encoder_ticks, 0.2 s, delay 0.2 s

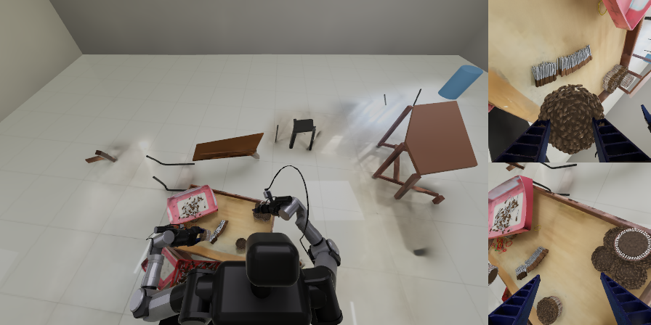R joints -42 -34 22 -104 -56 77 -60, 457 -41 207, 40 54 -75, 33 -84 -43, 81. L joints 6 53 9 -98 96 69 49, 321 298 127, 35 -59 -73, 66 -39 64, 49. Camera -54 62 1333, 62 -1 -79, -1 -100 1
1565,1664,2300,860,1414,2922,1370,81,2119,2653,2148,934,3136,2835,2600,49

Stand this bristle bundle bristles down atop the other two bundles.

1693,1681,2249,784,1330,2819,1314,83,2074,2567,2142,1013,3256,2879,2660,37
